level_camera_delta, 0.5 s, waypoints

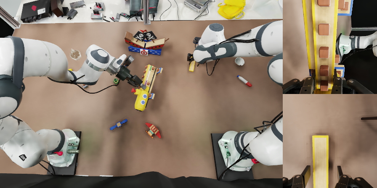R 355 919 538, 0 100 -2, 97 0 -26, 55. L -22 752 290, 78 42 -46, 36 -91 -22, 32. Camera 946, -4 95 32, 100 4 0

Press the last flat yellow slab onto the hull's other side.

R495509508502501500458 L500500500500500500468
